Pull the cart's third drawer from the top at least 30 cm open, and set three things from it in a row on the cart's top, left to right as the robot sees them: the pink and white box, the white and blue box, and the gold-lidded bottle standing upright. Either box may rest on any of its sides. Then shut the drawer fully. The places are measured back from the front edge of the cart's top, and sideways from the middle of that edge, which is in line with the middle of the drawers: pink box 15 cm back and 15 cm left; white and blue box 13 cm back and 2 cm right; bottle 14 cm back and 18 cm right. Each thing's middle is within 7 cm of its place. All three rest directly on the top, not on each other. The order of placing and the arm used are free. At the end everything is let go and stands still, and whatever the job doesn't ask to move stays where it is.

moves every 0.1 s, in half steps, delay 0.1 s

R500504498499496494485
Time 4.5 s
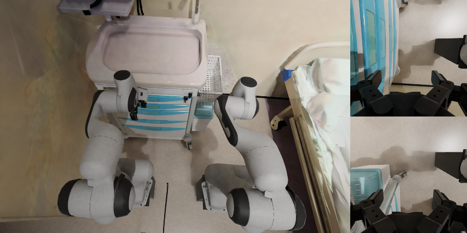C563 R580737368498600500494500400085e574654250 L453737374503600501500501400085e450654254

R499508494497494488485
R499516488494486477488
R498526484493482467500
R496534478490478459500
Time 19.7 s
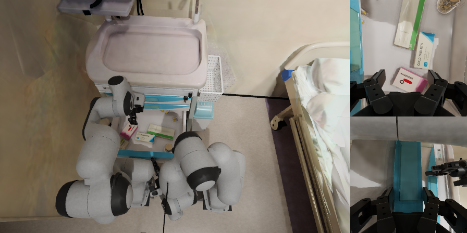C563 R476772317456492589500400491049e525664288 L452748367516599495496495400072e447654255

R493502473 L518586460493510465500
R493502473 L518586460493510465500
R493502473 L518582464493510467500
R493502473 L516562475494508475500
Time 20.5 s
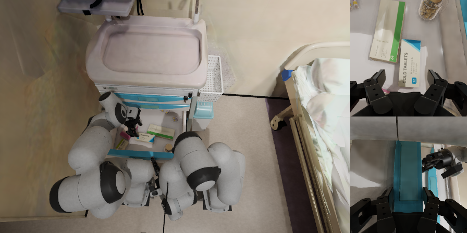C563 R476772317456492589500400491049e525664288 L454765357538591487488490401072e442652260

R493502473 L511534491497504488500
R493502473 L511530493499504490500
R493502473 L511526495499504490500
R493502473 L511526495499502490500
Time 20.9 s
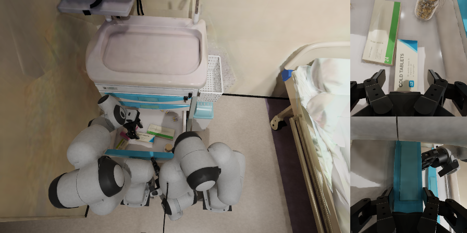C563 R476772317456492589500400491049e525664288 L454770355543589484486489402072e441651264

R493502473 L511526495499502490500
R493502473 L511526493499502490500
R493502473 L508522497501502492500
R493502473 L508518499501502494500
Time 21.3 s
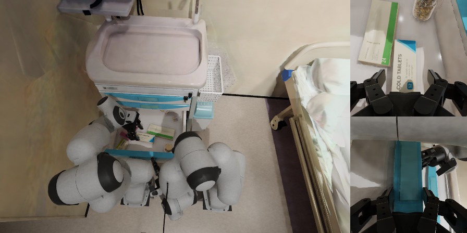C563 R476772317456492589500400491049e525664288 L455772354546587483485489402072e441650266

R493502473 L508512501
R493502473 L510510503
R493502473 L510510503
R493502473 L510508503
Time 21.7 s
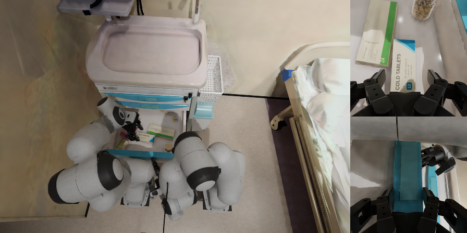C563 R476772317456492589500400491049e525664288 L455773354546587483484489402072e440650267

R493502473 L508508501
R493502473 L504506500
R493502473 L502504500
R493502473
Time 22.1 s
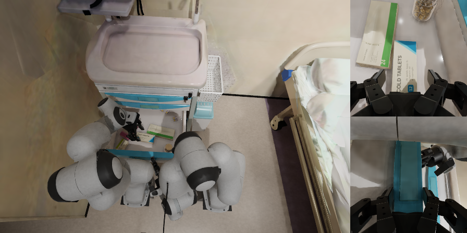C563 R476772317456492589500400491049e525664288 L456774354547586483484489402072e440650268

R493502473
R493502473
R493502473
R493502473 L500510500
R493502473 L500522500
R493502473 L498532500
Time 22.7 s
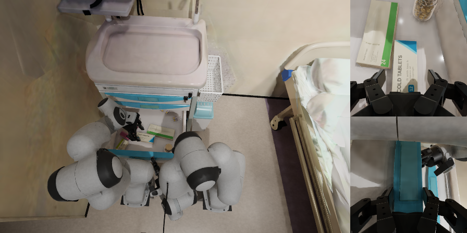C563 R476772317456492589500400491049e525664288 L456774354548586483484490402072e440650269

R493502473 L498536498
R493502473 L498532498
R493502473 L498524500
R493502473 L498520500
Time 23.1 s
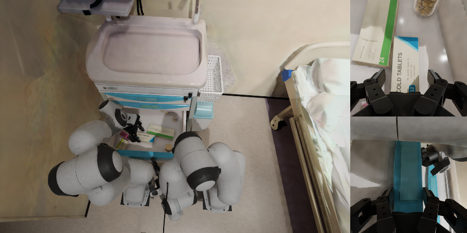C563 R476772317456492589500400491049e525664288 L456779354548586483484490402072e439649273

R493502473 L498518502
R493502473 L500518500
R493502473 L500518500
R493502473 L500514500
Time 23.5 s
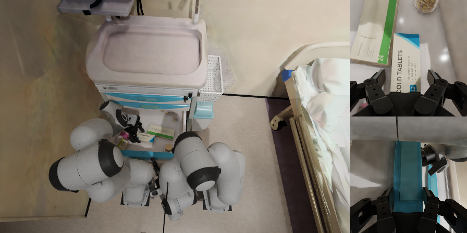C563 R476772317456492589500400491049e525664288 L456782354548586483484490402072e440648276

R493502473 L500508500
R493502473 L500504500
R493502473
R493502473
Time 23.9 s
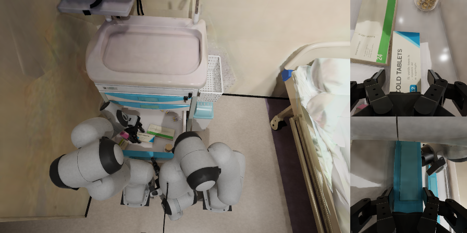C563 R476772317456492589500400491049e525664288 L456783354547586483484489402072e440648278

R493502473
R493502473 L500502502500500500460
R493502473 L500502502500500500460
R493502473 L500502500500500500460
R493502473 L500502500500500500460
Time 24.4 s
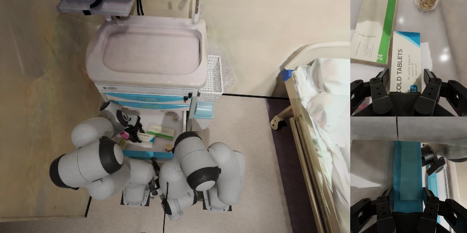C563 R476772317456492589500400491049e525664288 L456783354548586483484490402050e440648278

R493502473 L500502500500500500460
R493502473 L500502498500500500460
R493502473 L500502498500500500460
R493502473 L500502498500500500460
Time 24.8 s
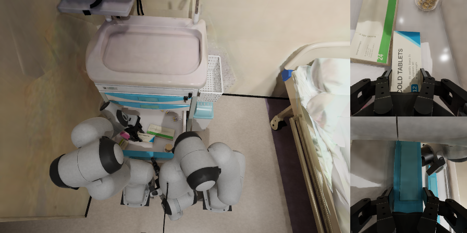C563 R476772317456492589500400491049e525664288 L456783354548586483484490402044e439648277

R493502473
R493502473
R493502473
R493502473
R493502473
R493502473
R493502473
R493502473 L500482498
R493502473 L500464498
R493502473 L500424498
R493502473 L500384498
R493502473 L497344506
R493502473 L495320512
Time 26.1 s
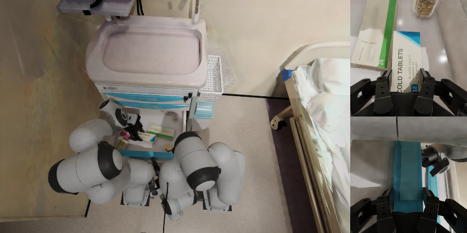C563 R476772317456492589500400491049e525664288 L457774354549585482482490402044e439650270

R493502473 L491360507501496506490
R493502473 L491360505499496508490
R493502473 L494358503497498508490
R493502473 L493342505495498508490
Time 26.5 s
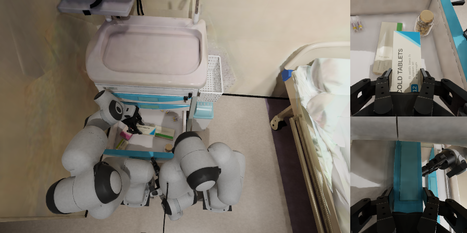C563 R476772317456492589500400491049e525664288 L459756357551585484483492402044e440653259

R493502473 L493328511495498510490
R493502473 L495320512495496508490
R493502473 L499318512495496508490
R493502473 L503318510495496506490
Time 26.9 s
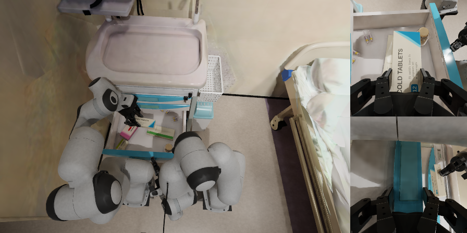C563 R476772317456492589500400491049e525664288 L459732361550585485482493402044e440655254

R493502473 L505320511493496505490
R493502473 L507320509493496505490
R493502473 L507320511493496505490
R493502473 L506324519491498507490
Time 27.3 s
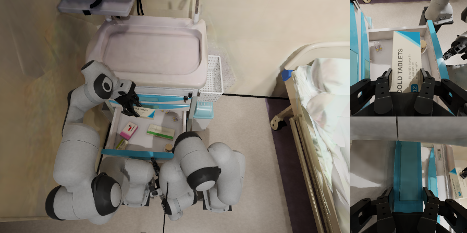C563 R476772317456492589500400491049e525664288 L461708364550585486483494402044e439655255

R493502473 L507328529491498507490
R493502473 L508340547489498507490
R493502473 L508352563489496507490
R493502473 L507380573489496507490
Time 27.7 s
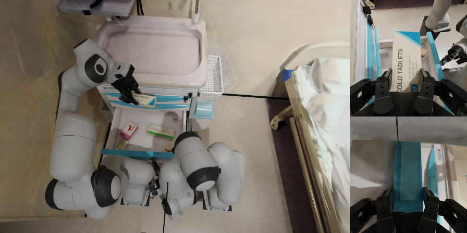C563 R476772317456492589500400491049e525664288 L464687370550585487483495402044e440652263

R493502473 L505402577489498507490
R493502473 L503424579489498507490
R493502473 L501436576489498507490
R493502473 L499448578489496505490
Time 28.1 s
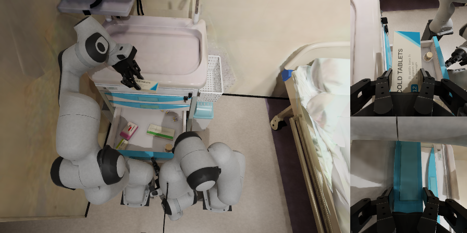C563 R476772317456492589500400491049e525664288 L466678382549586486482495402044e442648277

R493502473 L499454578489496505490
R493502473 L497462578489496505490
R493502473 L497466578491496505490
R493502473 L497470578491498505490
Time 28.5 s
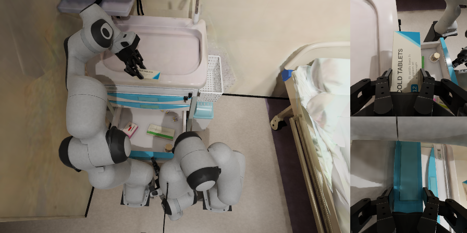C563 R476772317456492589500400491049e525664288 L468676398550586485483493402044e445646293

R493502473 L497472578493498505490
R493502473 L497472578493500505490
R493502473 L494472580493500505490
R493502473 L494472580495500506490
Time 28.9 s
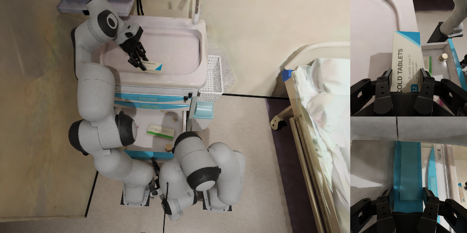C563 R476772317456492589500400491049e525664288 L470677410550585485484492402044e448648306

R493502473 L492474582495500506490
R493502473 L489486575495502506490
R493502473 L486494565495502506490
R493502473 L480494544495500506490
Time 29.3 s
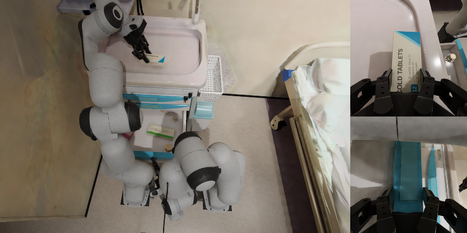C563 R476772317456492589500400491049e525664288 L473679426550585485484492402044e451652322

R493502473 L478500524495500506490
R493502473 L475500506497500506490
R493502473 L476498496
R493502473 L475496492
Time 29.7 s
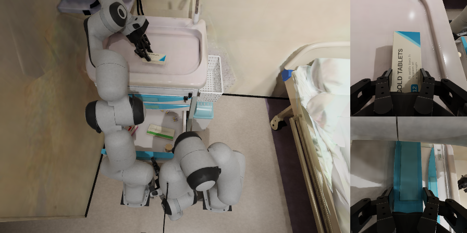C563 R476772317456492589500400491049e525664288 L473683431549586483484490402044e452655328

R493502473 L475492492
R493502473 L475494490
R493502473 L475496488
R493502473 L475498486
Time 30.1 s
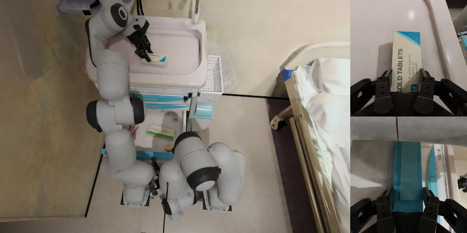C563 R476772317456492589500400491049e525664288 L473686432549586483483490402044e452656329

R493502473 L475500484
R493502473 L478496482
R493502473 L478494482
R493502473 L478494482
